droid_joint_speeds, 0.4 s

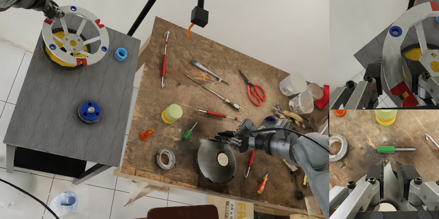R joints 37 2 -82 106 47 -35 -46, 421 -320 143, 26 39 -88, 82 -57 0, 19. L joints -21 -34 69 -75 -73 30 22, 670 263 138, 50 -39 -77, -63 -78 -1, 25. Camera 82 235 926, 40 -37 -84, 11 -89 44

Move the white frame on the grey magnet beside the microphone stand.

[0.00, 0.00, 0.00, 0.00, 0.00, 0.00, 0.00, 0.81, 0.00, 0.00, 0.01, 0.00, 0.00, 0.00, 0.00, 1.00]
